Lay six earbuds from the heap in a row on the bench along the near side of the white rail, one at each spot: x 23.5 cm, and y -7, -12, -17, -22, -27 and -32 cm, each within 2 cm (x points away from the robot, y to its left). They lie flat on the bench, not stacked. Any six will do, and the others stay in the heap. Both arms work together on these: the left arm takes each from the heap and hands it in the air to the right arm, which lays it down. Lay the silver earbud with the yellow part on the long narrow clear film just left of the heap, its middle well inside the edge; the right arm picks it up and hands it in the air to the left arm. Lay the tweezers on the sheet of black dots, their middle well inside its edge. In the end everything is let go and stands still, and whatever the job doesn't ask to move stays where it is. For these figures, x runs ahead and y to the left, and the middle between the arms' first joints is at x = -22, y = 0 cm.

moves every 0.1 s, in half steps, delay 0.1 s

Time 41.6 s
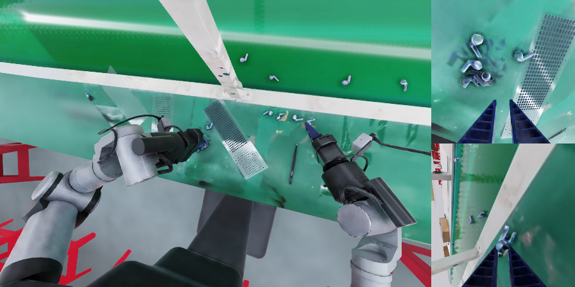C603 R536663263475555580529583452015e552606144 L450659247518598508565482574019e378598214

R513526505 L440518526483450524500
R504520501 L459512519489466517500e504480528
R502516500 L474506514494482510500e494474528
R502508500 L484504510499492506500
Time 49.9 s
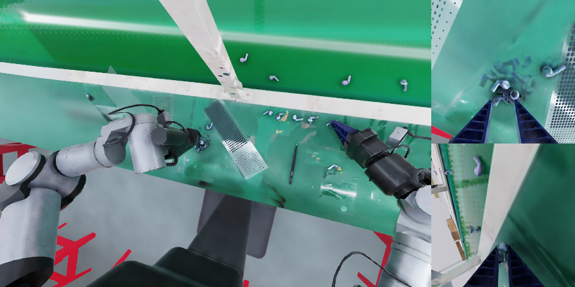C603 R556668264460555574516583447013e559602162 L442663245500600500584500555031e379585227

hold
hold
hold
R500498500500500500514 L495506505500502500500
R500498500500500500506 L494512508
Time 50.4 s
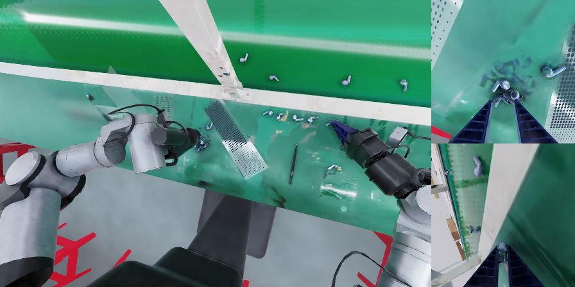C603 R556668264460555574516583447015e559602161 L441663246500600500584500555031e379585227

R503496493 L494522508500504500500
R508492488 L493530506
R512486481 L496532499
R512482479 L499532496
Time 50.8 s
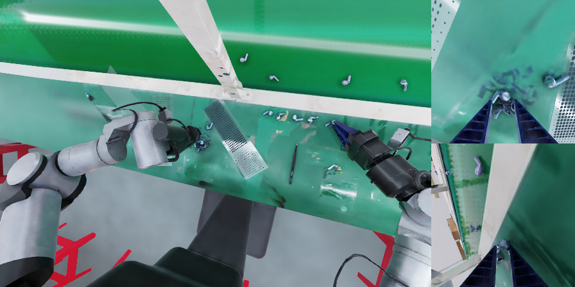C603 R557667262460555574516583447018e560601160 L440668248500600501585500553031e379586227

R506480482 L501522496
R501478485 L500512498
R482472484501492496508 L500504500500502500468
R465468479502486491508 L500502498500502500468
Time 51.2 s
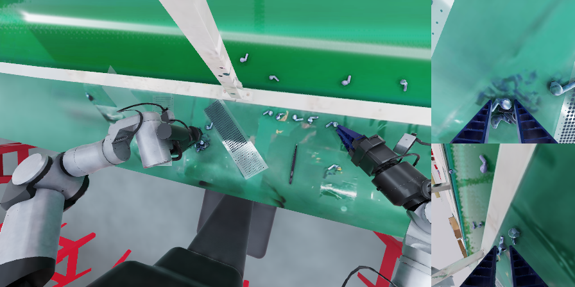C603 R557663259459555573516583447020e561600154 L440671248500600500585500553026e380587226

R434470470506478488500 L502494498500502500480
R413474458507470486500 L502486498500502500480
R399474451507466484500 L508466498500500500480
R392470448506464482500 L518448498
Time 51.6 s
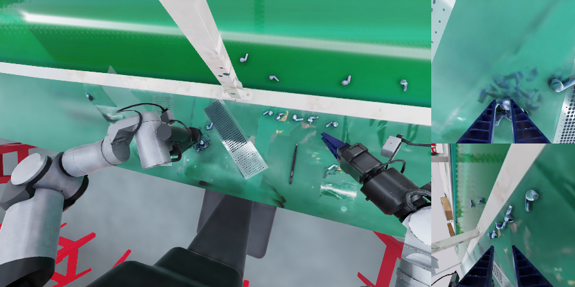C603 R543657252452556568532583454026e562599146 L440669247499600500585501553021e380587226

R385470446508462482500 L552440492505512487490
R387468445509462484500 L578442484507522478490
R387470445507462484500 L603452475512538462490
R387470445508462482500 L621460471517552449490
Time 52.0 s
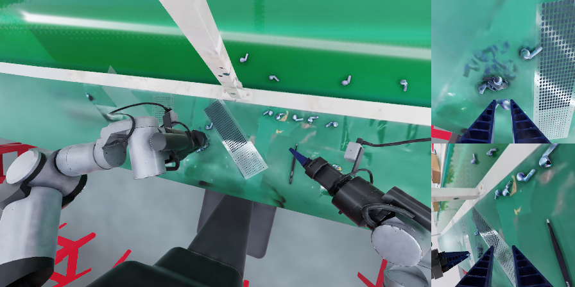C603 R520651241443560556553579470026e563597140 L452658244511599503590488542021e381585228

R392470448509464484500 L615466466519556447490
R399472451507468486500 L616466468519556447490e491530469
R424478464506474488500 L608468470519552449490e497534470
R442482472505480493500 L602470471515550449490
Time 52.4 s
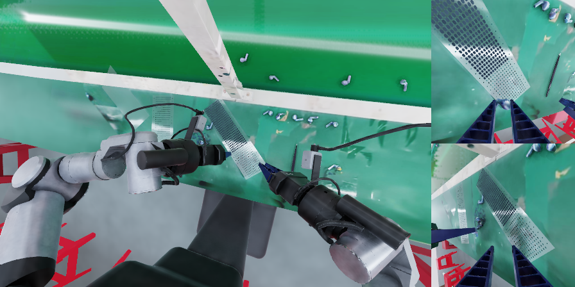C603 R498645230437564544568573490026e564597140 L481649237555583502583445493021e379589224

R470490484503490495500 L569482480510536463490
R484494493 L541492491507520478490
R493498497 L519498494502508491490
R496498499 L505500497
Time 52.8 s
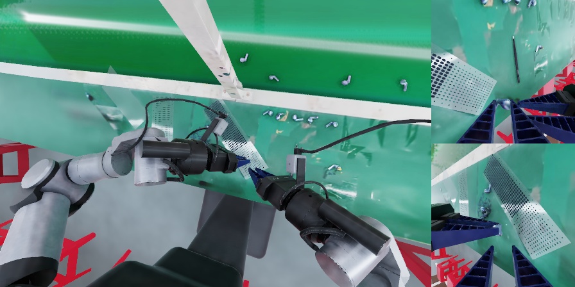C603 R494644228437565542570571494026e564597141 L491646234570572495568432475021e380592222

hold
hold
R494504501
R489508505
R482518510
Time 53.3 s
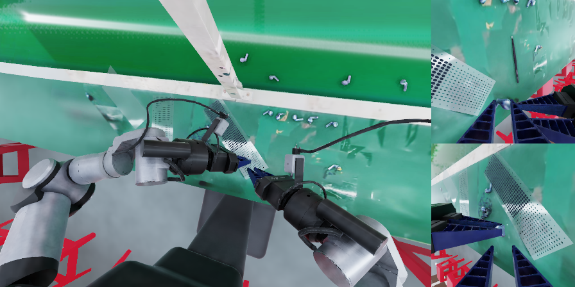C603 R492644229437565542570571495026e562598142 L491646234570572495569432475021e380592222

R477524515
R477522515
R478520513
R488514509498498500474
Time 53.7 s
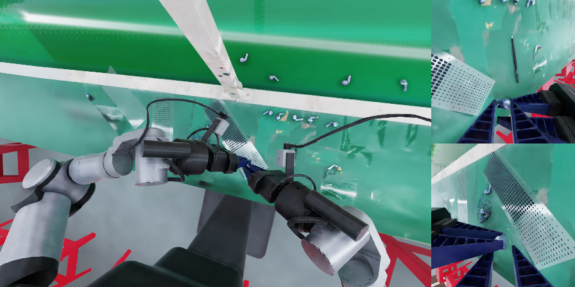C603 R488649232437565542570571495026e560601145 L491646234570572495569432475021e380592222

R495506503498498500474
R500502502500500500488
R498500500500500500494
R498500500500500500494
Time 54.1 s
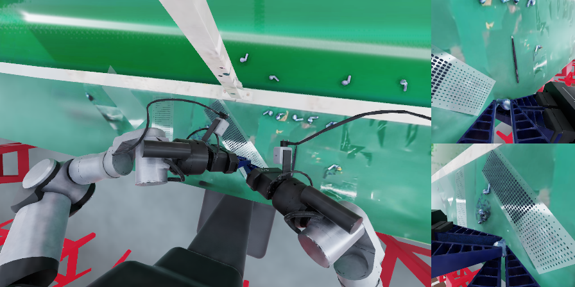C603 R487650232437566541570571495007e559602147 L491646234570572495569432475021e380592222

R498498500500500500494
L500500500500500498514
L500498500500500498508
R502498502502502502494 L490488500500500500505
R505500503 L480480504
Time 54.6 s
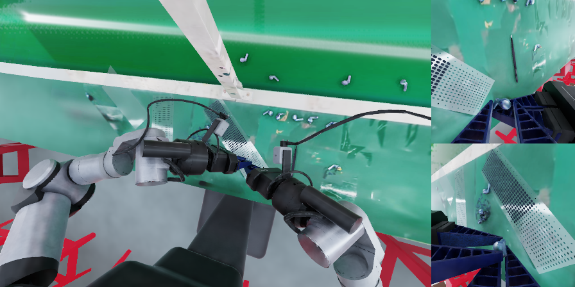C603 R487650232437566541570571495007e559602146 L491646234570571495568431475029e379592222

R531506511500510502494 L480476500
R554512521499520504495 L482476494500500498500
R589520531499530506495 L491482488
R614522540500538508495 L497488486502502498500
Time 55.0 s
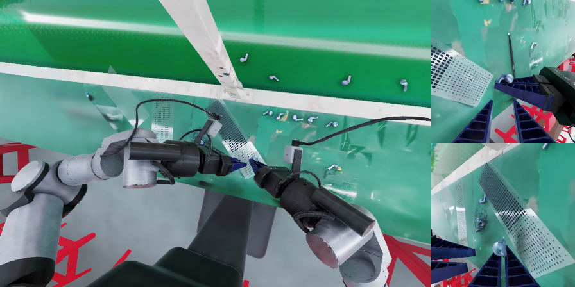C603 R497651236440562550566574487005e559601142 L488641232571570494567430476029e376589221

R636530547498546509500 L501490485
R640530548498548511500 L501492487502500498500
R642530550498548511500 L499492488
R642530550498548511496 L498492490
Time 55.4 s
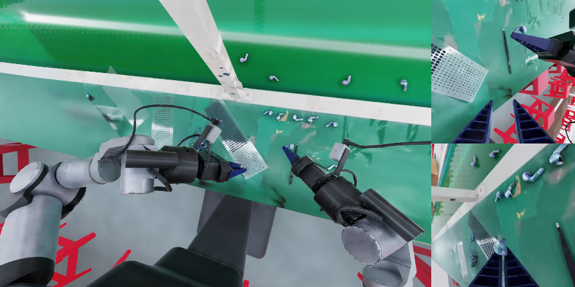C603 R525656247455559567552579466005e559600138 L488639228572569494566429475029e374589220

R642528550500548510496 L499496496500500498500
R641526550500548510496
R625524544500542510496 L497502505
R607522537500536510496 L497500505
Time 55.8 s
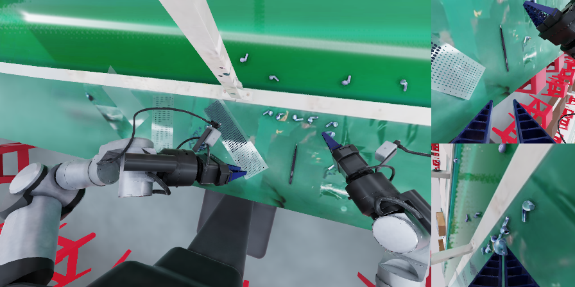C603 R553661257475556579531582452005e558602142 L488638227573568493565428475029e374589220

R576524526499524506496 L497500505
R551526517498516502496
R524526507500508502496
R508524500
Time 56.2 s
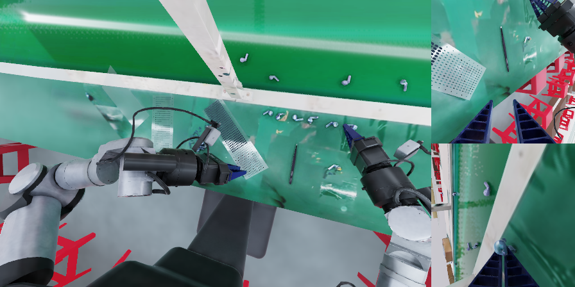C603 R563665261483555582523583449005e557604146 L488638228573568493565428475029e374589220

R504520499
R502512500
R502506500
hold
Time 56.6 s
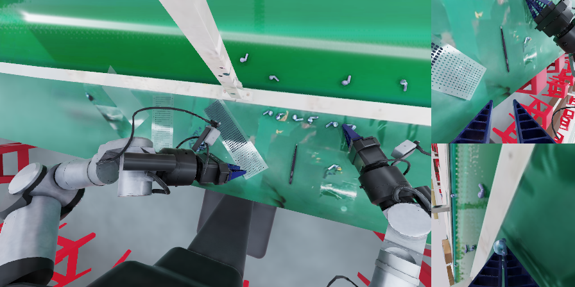C603 R564669261483555582522583449005e555605148 L488638228573569494565429475029e374589220

hold
hold
hold
R500500500500500500514
R500500500500500500508
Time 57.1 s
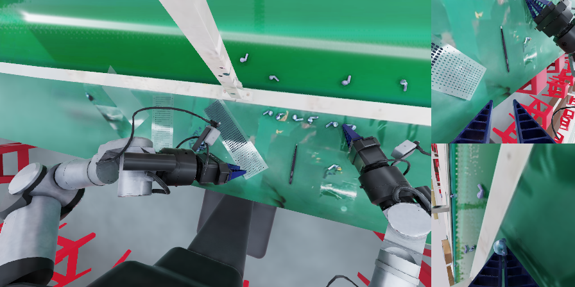C603 R564669261483555582522583449008e555605148 L488638228573569494565429475029e374589220

hold
hold
hold
hold
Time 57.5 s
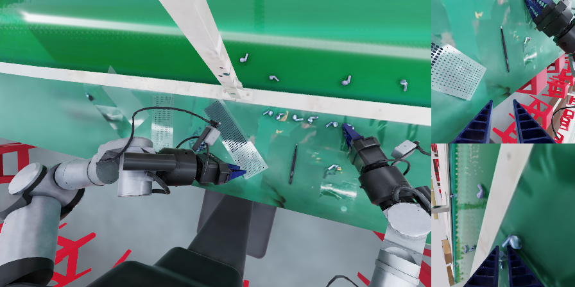C603 R564669261483555582522583449013e555605148 L488638228573569494565429475029e374589220

hold
R503496493
R503492487
R505486478
R504482474
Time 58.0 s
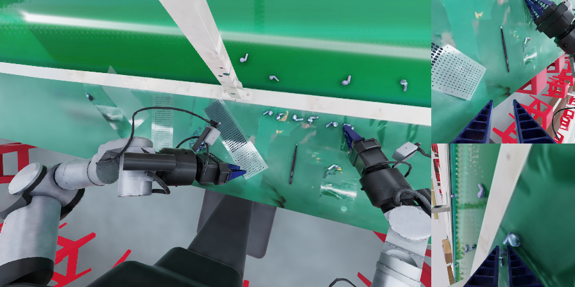C603 R564667259483555582522583449013e556604145 L488638228573569494565429475029e374589220

R503480477496500499500
R500480482493498497500
R488478464475490487500
R477482444455486481500
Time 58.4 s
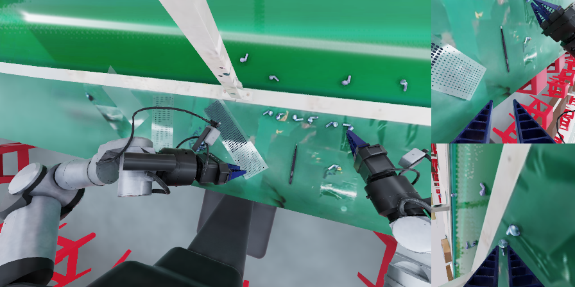C603 R565664254483560578523579444013e559601142 L488638228573569494565429475029e374589220

R465482428441478474509
R459492417430474473509
R461492417428474473505
R463492418430474473500
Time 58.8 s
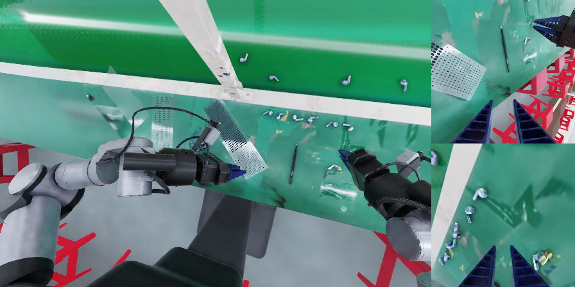C603 R559663237488591539543540419021e572589147 L488638228573569494565429475029e374589220

R471494437444478478500
R479494453459484483500
R490500476477492491500
R497500495493498497500
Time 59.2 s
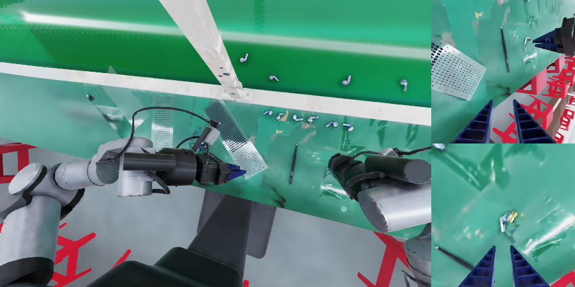C603 R553662224499600502558502418021e574586164 L488638228573569494565429475029e374589220

hold
Re507490503
Re507490503
hold
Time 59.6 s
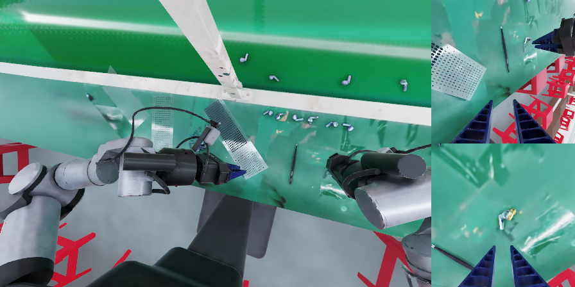C603 R553662224500600500558500418021e574585165 L488638228573569494565429475029e374589220

hold
hold
R504506501
R507510503500498500500
R507508503
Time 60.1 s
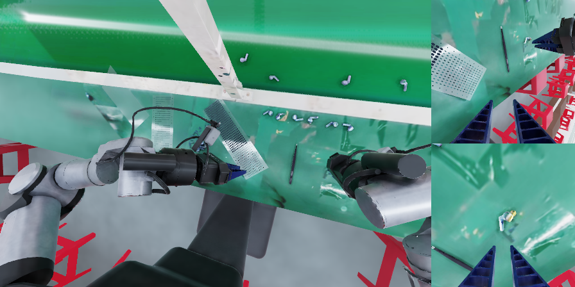C603 R554662224500600500558500419021e574585166 L488638228573569494565429475029e374589220

R505508503
R505512505500498500500
R505510503e505490505
R505508503500498500500e507490505
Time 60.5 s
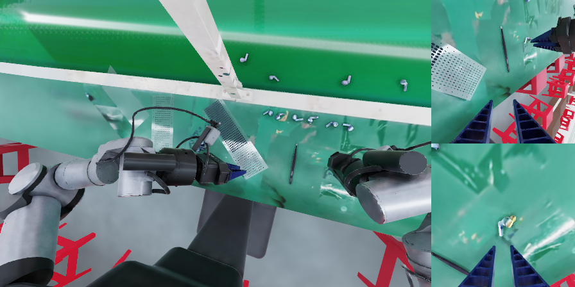C603 R554664225499600500559500419021e574585166 L488638228573569494565429475029e374589220

R511510502
R506510501
R502510500
R500512500
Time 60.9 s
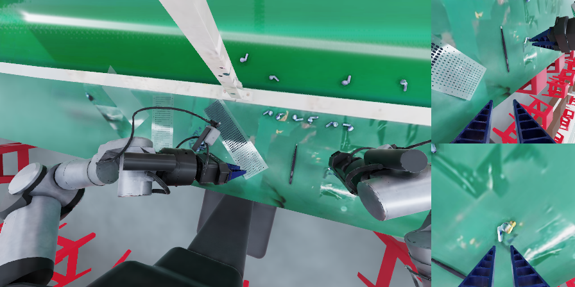C603 R556666225499600500559500420021e574584167 L488638228573569494565429475029e374589220

R500514500
R500514498
R500514498
R502516498
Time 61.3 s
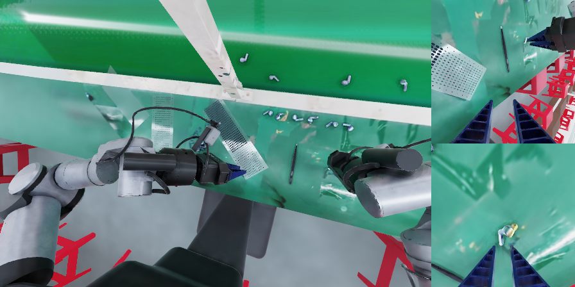C603 R555668225499600500560500420021e573585167 L488638228573569494565429475029e374589220

R502514498
R502510498
R500506498
R500506498
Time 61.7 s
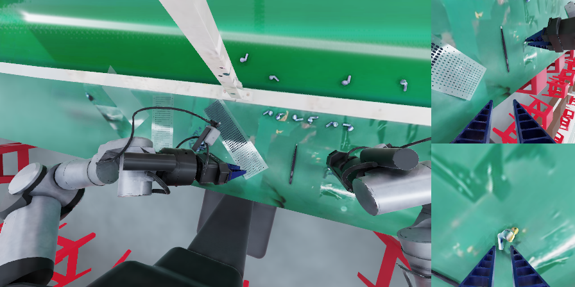C603 R556670225499600500560500420021e573586167 L488638228573569494565429475029e374589220

R500506498
R502506498
R502506498
R502506498
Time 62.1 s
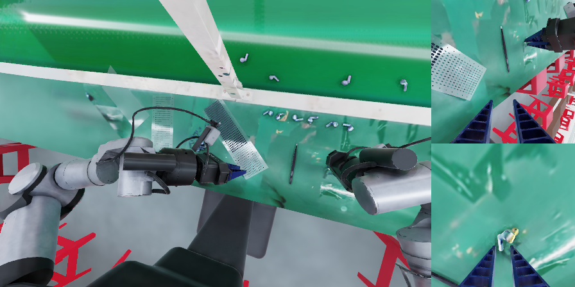C603 R556671225499600500559500420021e573586167 L488638228573569494565429475029e374589220

R500506500
R500506500
R500506500
R500500500
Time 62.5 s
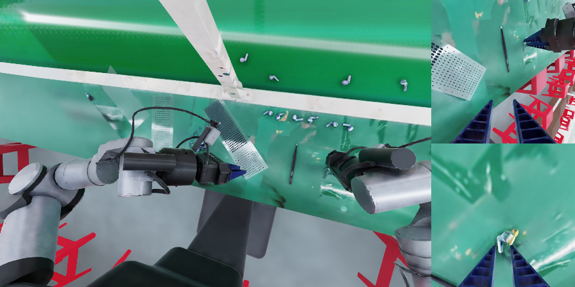C603 R556671225499600500560500420021e573586167 L488638228573569494565429475029e374589220

hold
R500498500
hold
R500498500500500500479
R502498500500500500479
R502492500500500500492 L504502499
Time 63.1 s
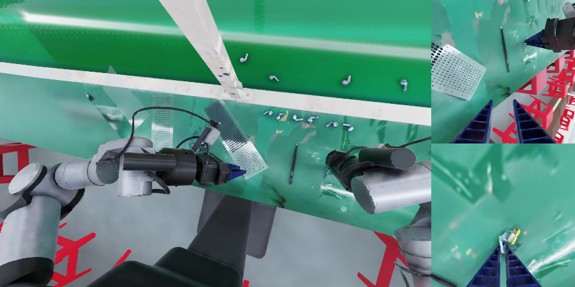C603 R555671225499600500560500420007e573586167 L488638228573569494565429475029e374589220

R500484498 L506502501498502502500
R489464498 L511504502497504503500
R482448500 L515506505494506501500
R443442503510488508496 L518508506494508501500
